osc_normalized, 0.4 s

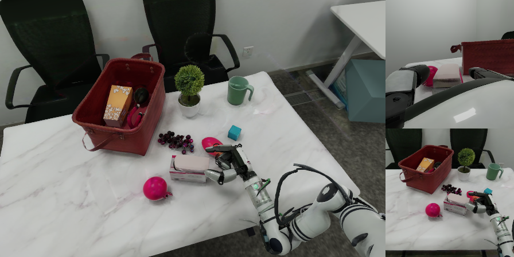R 415 -8 106, 62 76 19, 78 -62 -6, 68, tips 5 42 160, 3 136 168, -5 87 92, -23 87 84, -42 90 82. Camera 158 229 764, 49 -33 -81, -57 -82 -1

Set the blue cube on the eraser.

[0.125, -0.479, -0.026, -0.414, 0.481, -0.235, -0.56, 0.000, 0.000, 0.000, 0.000, 0.000, 0.000, 0.000, 0.000, 0.000, 0.000, 0.000, 0.000, 0.000, 0.000, 0.000]
